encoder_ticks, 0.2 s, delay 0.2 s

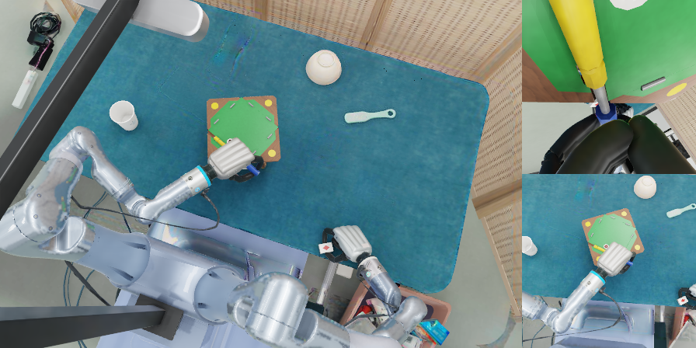R joints -4 -99 67 -40 -32 -67 -104, 219 -319 8, -39 66 -65, 86 51 0, 24, tips -21 91 116, -41 110 144, -39 76 93, -50 75 74, -64 75 60. L joints -52 -112 -9 -104 54 78 57, 323 -66 156, 0 -68 -73, 82 -42 39, 14, tips 9 97 115, 33 106 145, 30 72 85, 43 78 70, 57 75 56. Camera 7 -193 1224, 28 10 -95, 34 -94 0
2002,927,2815,1597,1682,1286,864,24,-21,91,116,-41,110,144,-39,76,93,-50,75,74,-64,75,60,1452,777,1944,863,2665,2941,2699,14,9,97,115,33,106,145,30,72,85,43,78,70,57,75,56

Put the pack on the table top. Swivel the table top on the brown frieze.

2002,927,2815,1597,1682,1286,864,0,-21,91,116,-41,110,144,-39,76,93,-50,75,74,-64,75,60,1451,783,1943,857,2660,2939,2703,32,9,97,115,33,106,145,30,72,85,43,79,70,57,75,56
